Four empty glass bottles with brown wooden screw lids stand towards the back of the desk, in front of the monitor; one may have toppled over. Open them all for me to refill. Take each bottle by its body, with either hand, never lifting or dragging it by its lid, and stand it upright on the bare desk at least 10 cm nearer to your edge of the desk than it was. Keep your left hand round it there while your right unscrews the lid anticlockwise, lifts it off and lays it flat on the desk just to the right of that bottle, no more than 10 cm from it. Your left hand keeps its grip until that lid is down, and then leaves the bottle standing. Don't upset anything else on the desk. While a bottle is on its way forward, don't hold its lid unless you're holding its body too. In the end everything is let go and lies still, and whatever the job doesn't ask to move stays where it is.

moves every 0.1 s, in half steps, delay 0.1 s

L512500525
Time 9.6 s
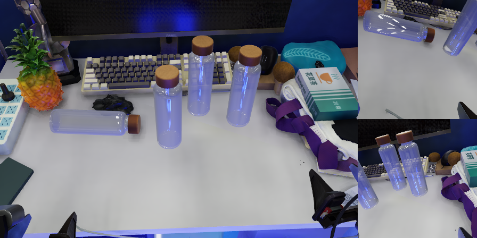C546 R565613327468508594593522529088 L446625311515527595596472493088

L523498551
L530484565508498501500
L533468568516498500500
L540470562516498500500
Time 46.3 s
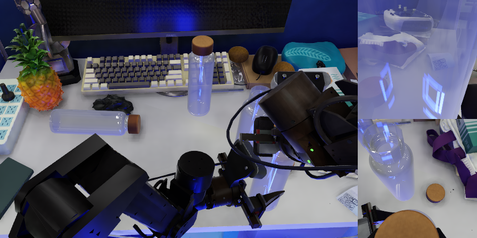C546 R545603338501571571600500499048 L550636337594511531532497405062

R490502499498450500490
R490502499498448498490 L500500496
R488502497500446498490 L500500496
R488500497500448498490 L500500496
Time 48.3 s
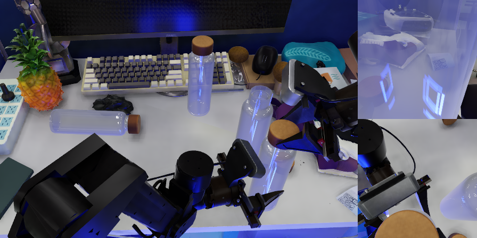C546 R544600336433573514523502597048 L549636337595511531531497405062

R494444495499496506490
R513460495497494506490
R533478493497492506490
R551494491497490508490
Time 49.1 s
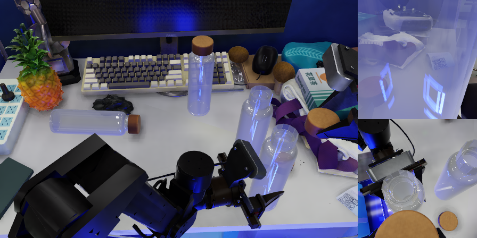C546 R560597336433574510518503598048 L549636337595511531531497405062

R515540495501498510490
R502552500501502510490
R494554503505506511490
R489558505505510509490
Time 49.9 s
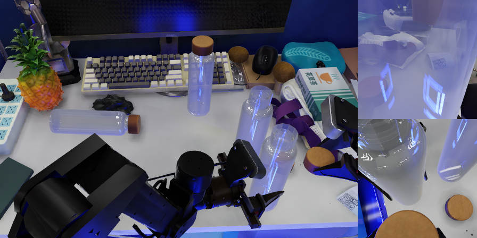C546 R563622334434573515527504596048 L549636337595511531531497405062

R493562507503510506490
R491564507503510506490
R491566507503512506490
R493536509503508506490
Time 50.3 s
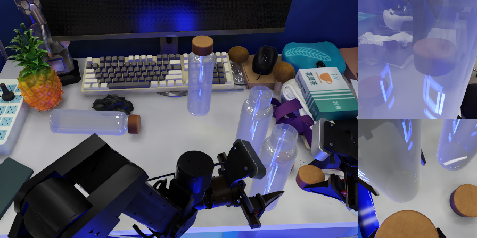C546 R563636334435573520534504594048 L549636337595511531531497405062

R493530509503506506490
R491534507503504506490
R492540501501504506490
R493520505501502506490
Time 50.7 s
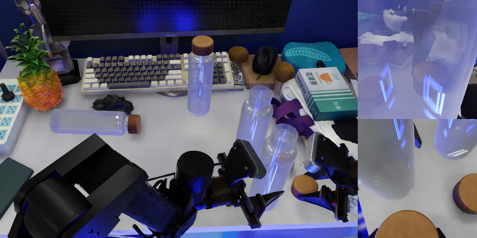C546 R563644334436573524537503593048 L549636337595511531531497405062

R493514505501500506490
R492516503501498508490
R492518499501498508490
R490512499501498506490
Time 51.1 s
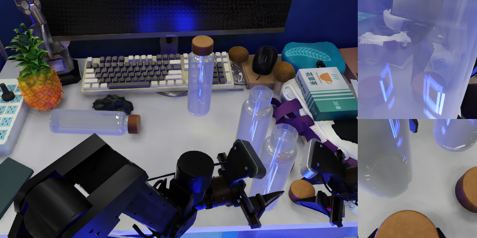C546 R563648334436573524538503593048 L549636337595511531531497405062

R490508501501498508490
R490508501501500508490
R490510499501500508490
R490508501501498506490
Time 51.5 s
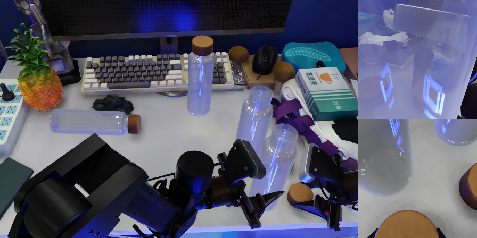C546 R563651335436573525538502592048 L549636337595511531531497405062

R490502501499498506490
R492498501499498506490
R492494501501498506490
R492494499501498506490
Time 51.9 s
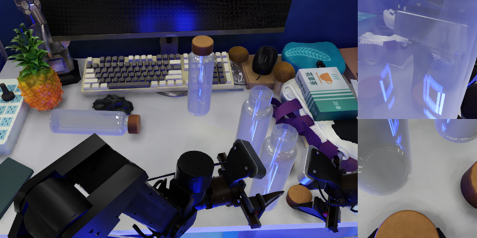C546 R563652335436573525538502592048 L549636337595511531531497405062

R492494501501498506490
R492494501501498506490
R492494501501498506490
R492494501501498506490
R492494501501498506490
R492496499499498506490
R494496497499498506490
R496496500
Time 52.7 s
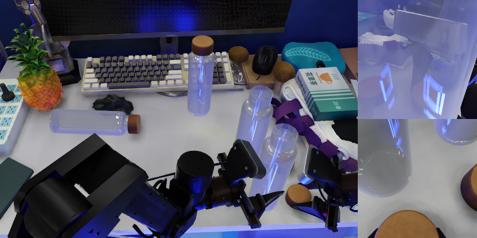C546 R563652335435572525538502592048 L549636337595511531531497405062

R496496500
R496498500
R496498498
R496498498
R496496500
R496496500
R496498500
R498498500
R498496500
R496496500
R496496500
R496496500
R498496500
R498496500500500502516
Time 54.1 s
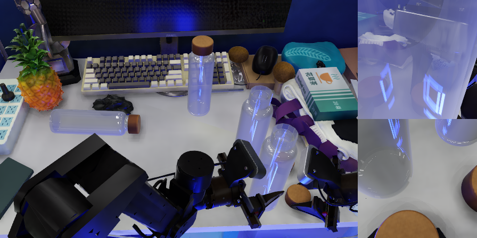C546 R563652335435572525538503593048 L549636337595511531531497405062

R496496498500500502516
R496496498500500502514
hold
hold
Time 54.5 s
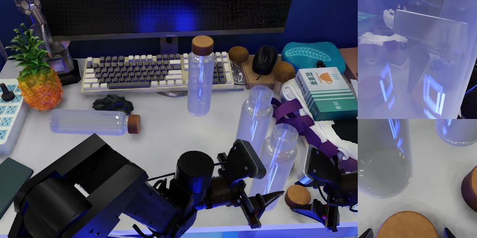C546 R562652335435572525538503592063 L549636337595511531531497405062

hold
hold
R498472500
R500446500
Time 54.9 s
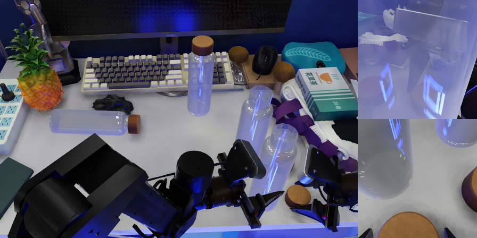C546 R562651335435571525538503592063 L549636337595511531531497405062

R500430500500496502500 L500500500500500502526
R498430496498494502500 L500500500500500502526
R499432492496492500500 L500500500500500500522
R501430492496490500500 L502494500
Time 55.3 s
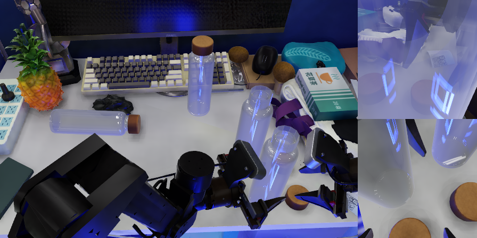C546 R562637336433571524535502593063 L549637337594513530531496405086

R501432492496488500500 L475490493
R501432492498488500500 L449486485
R499430492498490500500 L436478481
R499428492498490500500 L435470483506500497500
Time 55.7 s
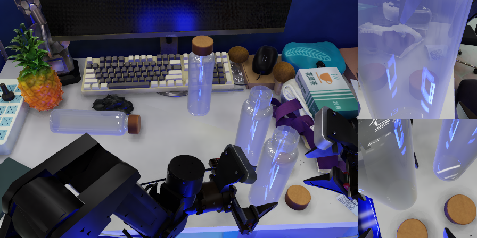C546 R562623336432571519529502596063 L541637334594514531532494405086

R501430492498490500500 L442474494504496496500
R501430492498488500500 L449478505504492496500
R501430492496488502500 L457484530506484497500
R499432492496488502500 L463486547506476497500
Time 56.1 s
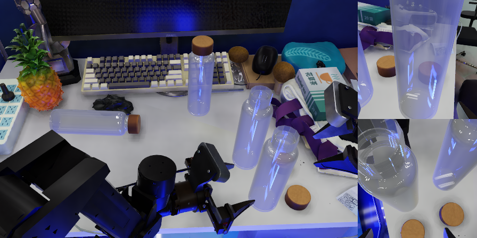C546 R562609336431571515523502597063 L530634335592513536537495407086

R499434492496490500500 L466486563506470499500
R501432492496490500500 L467488569504466498500
R501432492496488500500 L469490573502466498500
R499434492496488502500 L469494573502464498500
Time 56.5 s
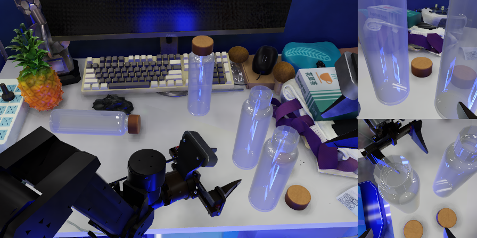C546 R562595336430571511517502599063 L524633348583512554555497416086

R499460492496492502500 L469500571500464500500
R501486492 L469500571500464500500
R503502494 L467498571500464500500
R502502498 L467498571500464500500
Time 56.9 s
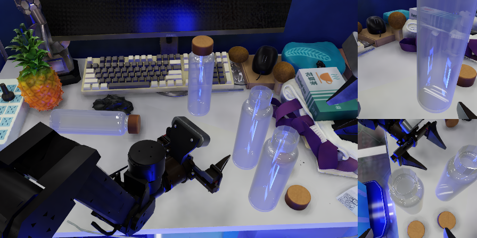C546 R562590335430571508514503599063 L518633361569512571572498430086

L467498571500466498500
L467500571500466498500
L477500544500478500500
L480500540500478500500
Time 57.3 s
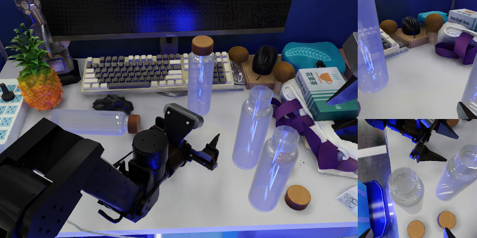C546 R562590335430571507514503599063 L512633372554512583584498446086

L484498541502480500500
L479498544502478500500
L485498527500486500500
L488498523500488498500
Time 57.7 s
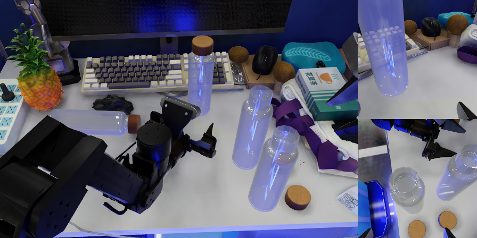C546 R562590335429571507514504599063 L509633379545512589589499455086

L492498523502488498500
L490498523502488498500
L490498519500488500500
L490496519500490500500
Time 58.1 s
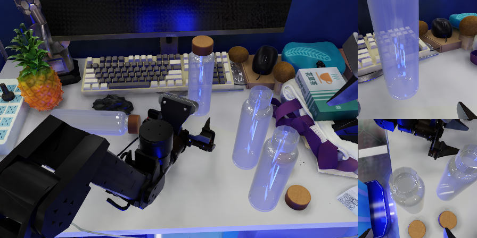C546 R562590335429571507514504599063 L508633382539512591592499461086

L492498517502492500500
L492500517502492498500
L492498515502492498500
L495494512502494498500
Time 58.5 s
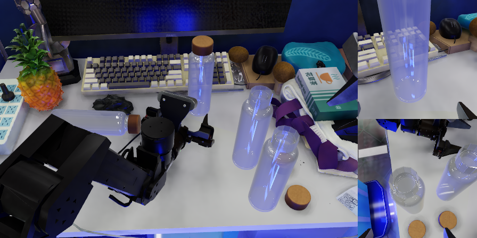C546 R562590335429571507514504599063 L506633385535512593594499465086

L497496506
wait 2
L500496502
L500496502
hold
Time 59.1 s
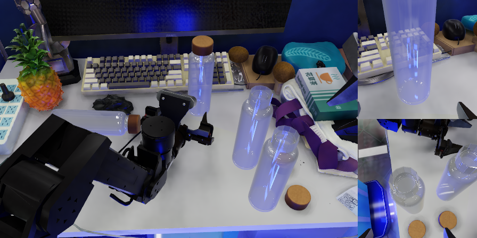C546 R562590335429571507514504599063 L506633385534512593594499466086

hold
L502496502
hold
hold
hold
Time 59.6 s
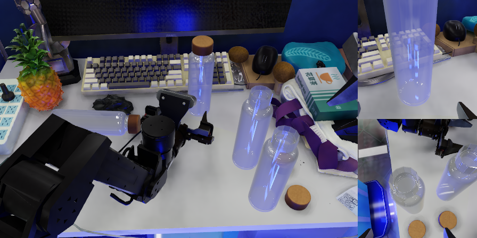C546 R562590335429571507514504599063 L506633386533511594594499466086

hold
L510504523
L518508544
L520516556
L518518556
L520514558
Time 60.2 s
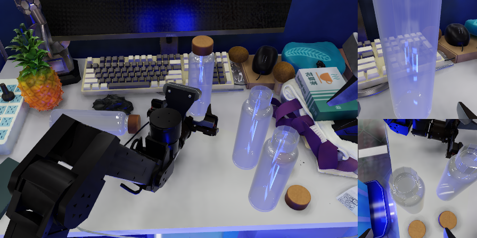C546 R562590335429571507514504599063 L510634396533510594594499467086

L520510558
L523508553
L519508548
L514508538
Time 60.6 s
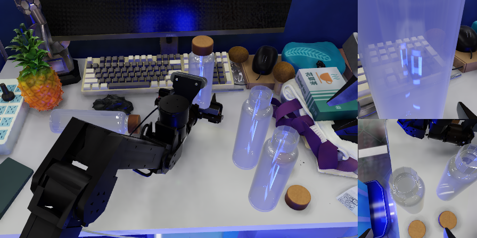C546 R562590335429571507514504599063 L514635406533510594595499467086

L511506529
L507504515498502502460
L502504504498502502460
L500502500498502502460
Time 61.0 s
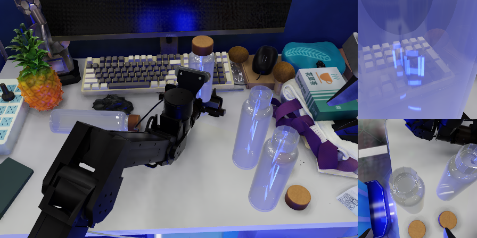C546 R562590335429571507514504599063 L515636410533511594594499467062

L500500500498500502460
L500500500498500502460
L498502500498500502460
R474492503502512500511 L500480496502502500490
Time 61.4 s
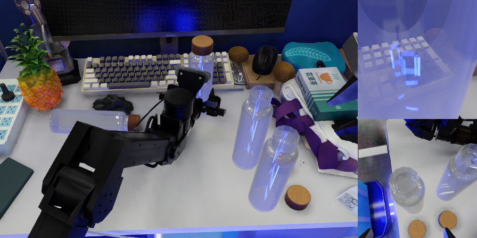C546 R562590335429571507514504599063 L515636410533511594594499467062

R447486505504526502511 L501458494504502498490
R431478509506534505506 L502450480506506499490
R432478513504538504500 L503442468508510497490
R434482517504540504500 L507442452511514495490
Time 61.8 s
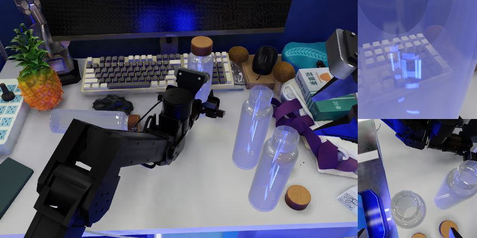C546 R551588335431569520529501596073 L514636406534515593594499465062

R434482517504542504500 L510442443513516493490
R434480519506542505500 L508442439515518493490
R434482519505542507500 L506442440515520493490
R436484520505542507500 L500446440515520493490
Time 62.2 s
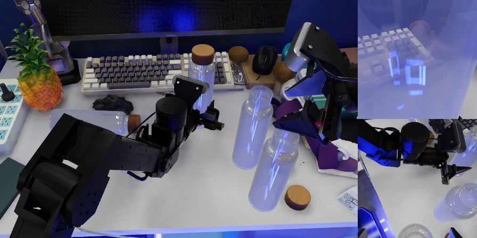C546 R537586336436569535548500588073 L515635394544515589590498456062

R436484520505544507500 L494448441513520493490
R434484519507544507500 L488450442513520493490
R434486521507544507500 L484452444513522493490
R434488521507544507500 L477454445515522493490
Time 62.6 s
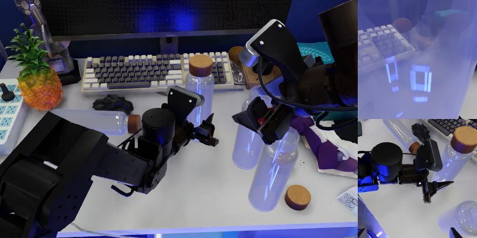C546 R523585337446567550567498574073 L513633382554515583584496446062

R436486522509542509500 L473456447515522495490
R434484519509542509500 L467458452515522495490
R434484519509544509500 L464458454515522495490
R434484517509544509500 L460462456513522495490
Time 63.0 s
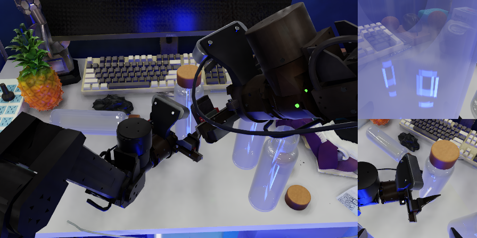C546 R509585339458565563581497558073 L506633372564514575576495436062

R436486518509544509500 L456464459513522495490
R438490516509542509500 L453468463512522497490
R440490514509542509500 L453472465512522497490
R440490512509542507500 L451474469512522497490
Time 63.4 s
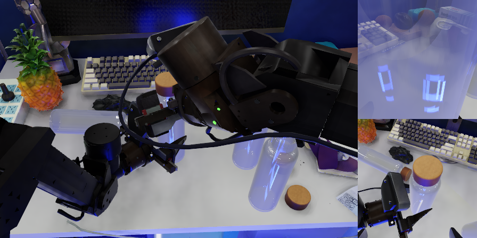C546 R495585341471561574592497538073 L496632366572513568569493428062

R446490513509542507500 L452476473512522497490
R471494509508530505500 L470476481512516499490
R482502514506524505500 L476484483510512501490
R480500518506520505500 L480490482510514501490
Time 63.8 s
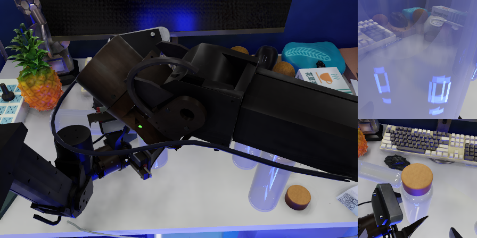C546 R486586342483559579597498522073 L489632362577512562563493423062

R480504518508520503500 L480496484508512501490
R492510515506514501500 L487500491508508501490
R499506514506510503500 L495504493506506501490
R500500516506506505500 L503504492506508501490
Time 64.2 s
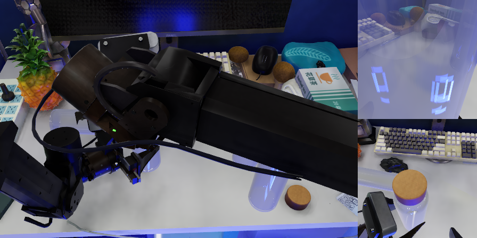C546 R483589344489559580599498516073 L485634361579513560561493421062

R498502516508506503500 L501500494508506501490
R500504516506506503500 L500498496508504501490
R498504516506506503500 L500498496508504501490
R498504516506506503500 L498500496506504501490
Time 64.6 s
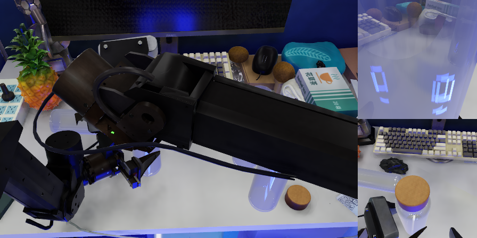C546 R482591346489558581599498515073 L485636360580513559560494420062

R501500512506504503500 L500500496506504501490
R501496508506504503500
R501490506506504503500
R501486506506504503500
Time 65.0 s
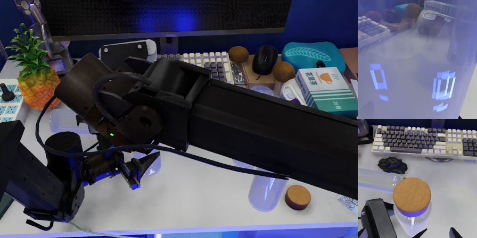C546 R482593346490558581599498514073 L485636360581512558559495419062

R503486506506504503500
R503488506506504501500
R504490504506504501500
R504490504506504501500
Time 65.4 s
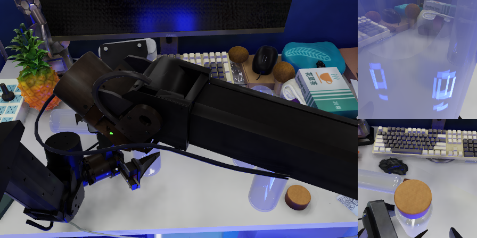C546 R481593347489558581599498514073 L485636360581512558558496419062

R503490506506504501500
R505490507506504501500
R505490507506504501500
R504490504506504503500
R504490504506504503500
R503488506506504503500
R503484506506504503500
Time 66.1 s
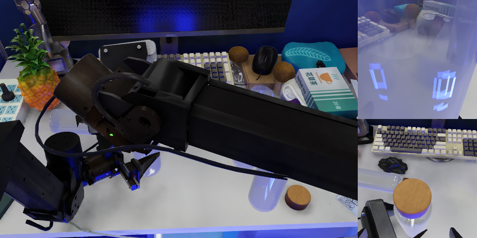C546 R482593347490558581599498514073 L485636360581511558558496419062

R503486506506504503500
R504486504506504503500
R504488504506504503500
R504488504506504501500
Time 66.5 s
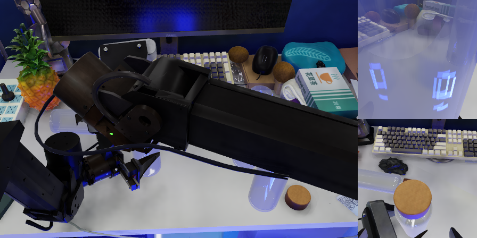C546 R481593347489558581599498514073 L485636360581511558558496419062

R503488506506504501500
R505488507506504501500
R505490507506504503500
R506490505506504503500
R504488504506504503500
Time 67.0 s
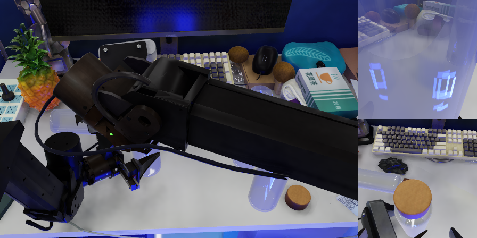C546 R482594347490559580599498514073 L485636360581511558558496419062

R503482506506504503500
R503482506506504503500
R504484504506504503500
R506490505506504501500
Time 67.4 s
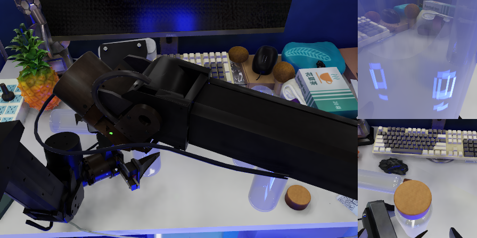C546 R481593347489558581599498514073 L485636360581511558558496419062

R504490504506504503500
R502504522506504503500 L500502500
R500516538506504503500
R497526550506502503500
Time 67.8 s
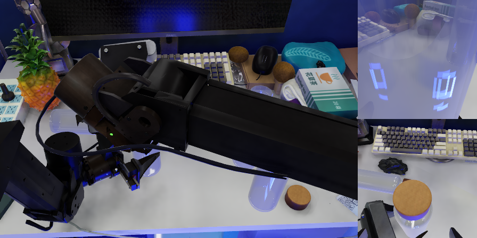C546 R482595349490558581599499513073 L485636360581511558558496419062

R493532550
R490526541
R492520537506502503500
R495512530506502503500
